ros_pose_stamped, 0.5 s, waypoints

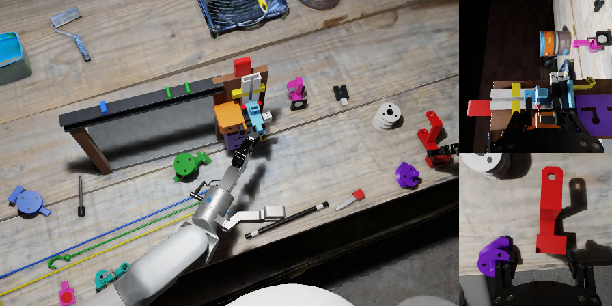R 346 -609 89, 30 0 -95, -10 -99 -3, 68. L 474 -136 207, 69 -73 0, 0 0 -100, 27. Camera 119 34 1067, 37 -12 -92, -31 -95 0
right_pose: {position: {x: 0.3461, y: -0.6085, z: 0.0894}, orientation: {x: -0.987, y: 0.051, z: -0.151, w: 0.009}}
right_gripper: {position: 0.0676}
left_pose: {position: {x: 0.4744, y: -0.1362, z: 0.2066}, orientation: {x: -0.260, y: 0.658, z: -0.656, w: 0.263}}
left_gripper: {position: 0.0269}

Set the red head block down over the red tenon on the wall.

right_pose: {position: {x: 0.3441, y: -0.6220, z: 0.0792}, orientation: {x: -0.991, y: 0.065, z: -0.116, w: -0.004}}
right_gripper: {position: 0.0687}
left_pose: {position: {x: 0.4741, y: -0.1354, z: 0.2067}, orientation: {x: -0.256, y: 0.658, z: -0.658, w: 0.261}}
left_gripper: {position: 0.0268}
